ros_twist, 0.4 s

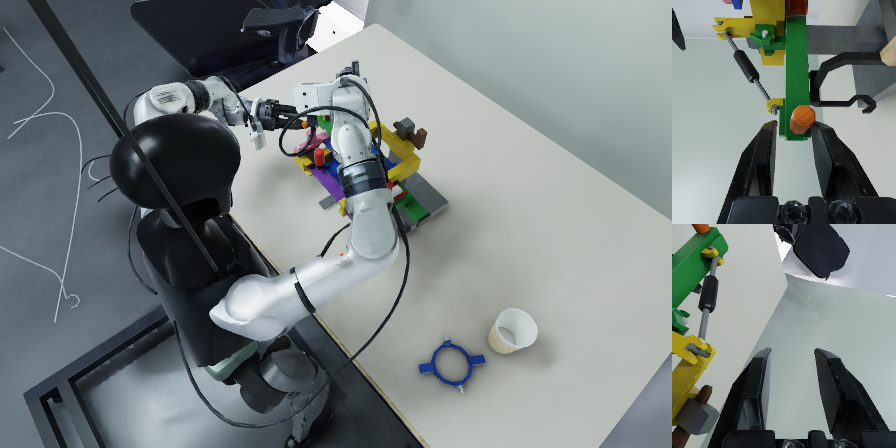R 375 81 328, 60 66 -45, 21 41 89, 29. L 340 187 179, 64 -77 0, 0 -1 -100, 24. Camera -35 -357 824, 34 40 -85, 76 -65 0

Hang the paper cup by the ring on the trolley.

right_twist: {linear: {x: -0.006, y: -0.232, z: -0.031}, angular: {x: -0.65, y: -0.45, z: 0.14}}
right_gripper: {position: 0.029}
left_twist: {linear: {x: -0.021, y: 0.020, z: 0.000}, angular: {x: 0.00, y: 0.00, z: 0.00}}
left_gripper: {position: 0.025}
